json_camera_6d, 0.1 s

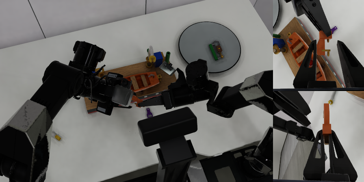R 19 37 847, -96 21 16, 15 -5 99, 10. L -19 26 815, 72 28 64, -30 95 -7, 34. Camera 902, 0 -45 -89
{"right": {"position": [0.019, 0.037, 0.847], "rotation": [-0.219, -0.975, -0.019, 0.150, -0.053, 0.987], "gripper": 0.010}, "left": {"position": [-0.019, 0.026, 0.815], "rotation": [0.628, 0.142, -0.765, -0.303, 0.950, -0.073], "gripper": 0.034}}

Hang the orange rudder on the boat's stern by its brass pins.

{"right": {"position": [0.019, 0.037, 0.847], "rotation": [-0.220, -0.975, -0.019, 0.149, -0.052, 0.987], "gripper": 0.000}, "left": {"position": [-0.023, 0.024, 0.813], "rotation": [0.632, 0.139, -0.762, -0.297, 0.952, -0.073], "gripper": 0.034}}
